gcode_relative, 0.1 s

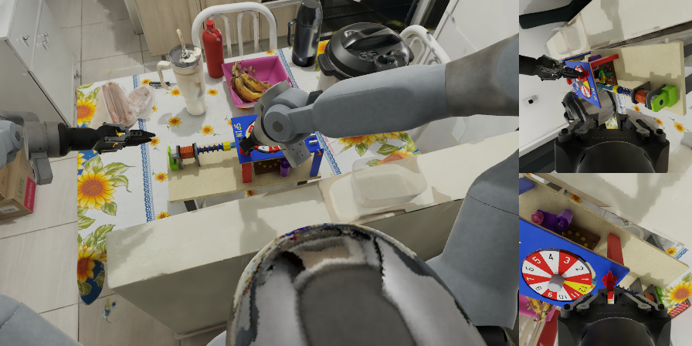R 518 -42 311, 47 22 -85, -45 90 -1, 10. L 554 179 369, 18 -86 -47, 27 51 -82, 28. Camera 4 48 1019, 51 -13 -85, -25 -97 0

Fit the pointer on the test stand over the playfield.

T1 G91 G1 X-0.5 Y-0.2 Z-2.4 A0.0 B0.0 C0.0 S0.0
